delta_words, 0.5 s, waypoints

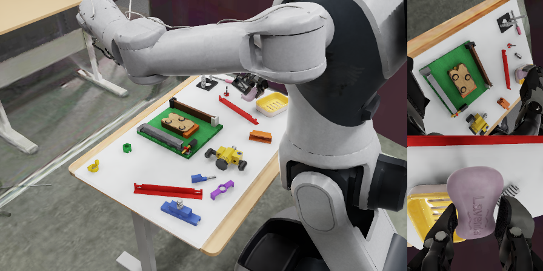R 193 809 1233, -11 99 13, -65 -17 74, 45. L -236 570 1134, 14 72 68, 77 -51 38, 108. Camera 883, 0 64 77, 100 0 0

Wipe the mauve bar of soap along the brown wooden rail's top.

R right 58 down 9 away 4 cw 2 close 45 L right 0 open 1
